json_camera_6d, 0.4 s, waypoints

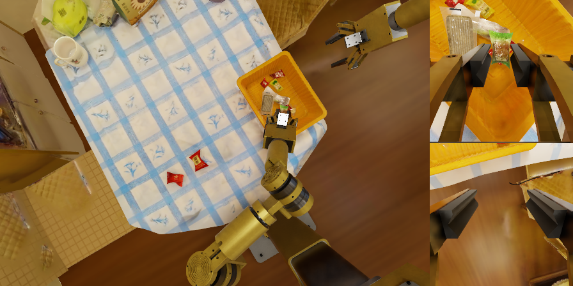R 362 -276 751, -14 -5 99, -29 -95 -9, 59. L 233 -101 841, 28 -47 84, 96 17 -23, 24. Camera 908, 0 -5 -100
{"right": {"position": [0.362, -0.276, 0.751], "rotation": [-0.946, 0.302, -0.121, -0.293, -0.952, -0.088], "gripper": 0.059}, "left": {"position": [0.233, -0.101, 0.841], "rotation": [0.038, -0.866, -0.498, 0.959, 0.172, -0.226], "gripper": 0.024}}

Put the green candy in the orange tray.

{"right": {"position": [0.363, -0.276, 0.752], "rotation": [-0.947, 0.299, -0.121, -0.290, -0.953, -0.087], "gripper": 0.060}, "left": {"position": [0.233, -0.097, 0.863], "rotation": [0.040, -0.867, -0.497, 0.959, 0.173, -0.224], "gripper": 0.001}}
